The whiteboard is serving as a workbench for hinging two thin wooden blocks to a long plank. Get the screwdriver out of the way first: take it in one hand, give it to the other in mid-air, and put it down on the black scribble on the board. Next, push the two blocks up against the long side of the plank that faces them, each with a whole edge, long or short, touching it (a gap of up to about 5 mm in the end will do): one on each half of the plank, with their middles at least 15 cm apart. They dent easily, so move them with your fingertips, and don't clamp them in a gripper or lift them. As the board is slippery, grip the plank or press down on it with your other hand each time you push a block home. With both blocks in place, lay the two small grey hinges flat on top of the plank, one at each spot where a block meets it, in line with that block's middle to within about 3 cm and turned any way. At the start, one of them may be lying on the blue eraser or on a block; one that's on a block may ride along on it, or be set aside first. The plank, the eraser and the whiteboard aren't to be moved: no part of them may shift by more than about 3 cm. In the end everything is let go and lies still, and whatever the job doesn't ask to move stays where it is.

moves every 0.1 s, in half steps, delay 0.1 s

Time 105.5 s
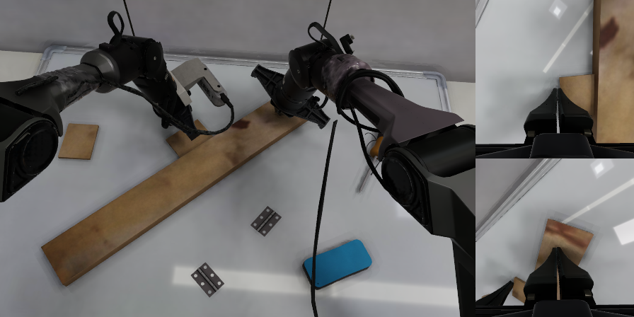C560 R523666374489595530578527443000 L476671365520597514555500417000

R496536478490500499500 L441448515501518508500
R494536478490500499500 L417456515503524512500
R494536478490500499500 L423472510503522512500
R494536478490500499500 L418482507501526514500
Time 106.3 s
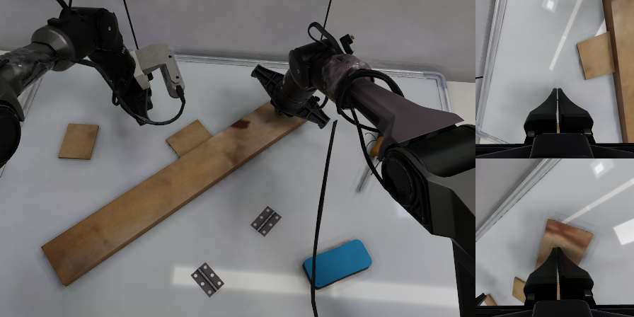C560 R523666374489595530578527443000 L454663370515598513533507406000

R496536478490500499500 L413498497499528516500
R496536478490500497500 L409500497499530516500
R496536478490500497500 L407500498499530516500
R496536478490500499500 L413502495499528514500
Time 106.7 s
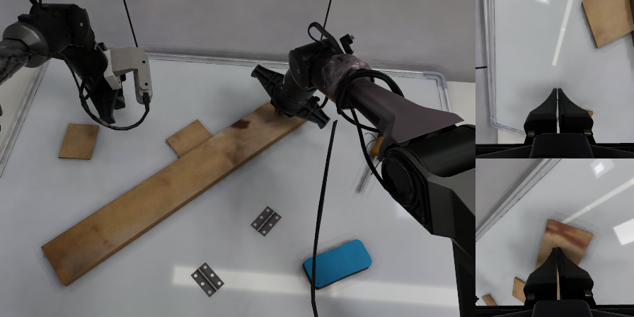C560 R523666374489595530578527443000 L440664371510599512516511402000

R494536478490500499500 L421506494499526514500
R494536478490500499500 L433510495499522512500
R496536478490500499500 L444512497499518510500
R494536478490500499500 L452512498499514508500
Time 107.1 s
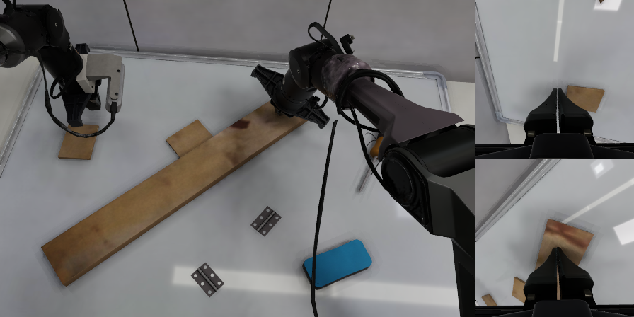C560 R523666374489595530578527443000 L429665370506599511503511401000

R494536478490500499500 L462512497501512508500
R496536478490500499500 L468512499500508506500
R496534478490500499500 L474512498500506506500
R496536478490500497500 L476510498498506504500
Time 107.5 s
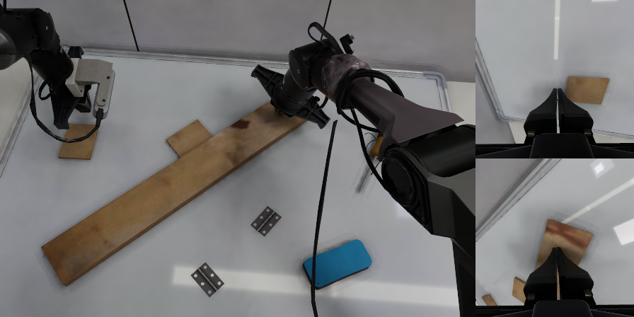C560 R523666374489595530578527443000 L425666370505599512497512401000

R496536478490500497500 L476512498498506504500
R496536478490500499500 L474514498498506504500
R494536478490500499500 L476518498498506504500
R494536478490500499500 L480516498
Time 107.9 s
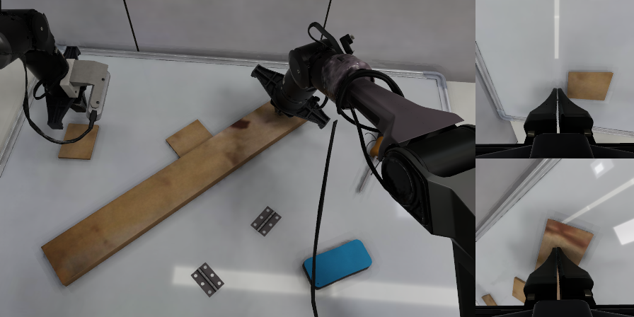C560 R523666374489595530578527443000 L422667371504599512494512401000

R494536478490500499500 L486514495
R496536478490500499500 L490510495
R496536478490500499500 L490510495
R494536478490500499500 L490508497
